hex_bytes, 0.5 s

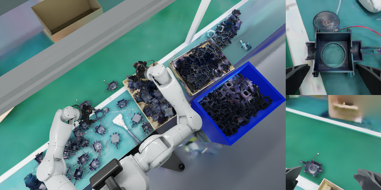R -73 988 454, -72 59 37, 47 1 88, 79. L -346 1234 213, 48 87 14, 28 0 -96, 69. Camera 1260, 0 96 29, 100 0 0

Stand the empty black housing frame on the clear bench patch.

8008008008008008000007FC8068188008008002F3
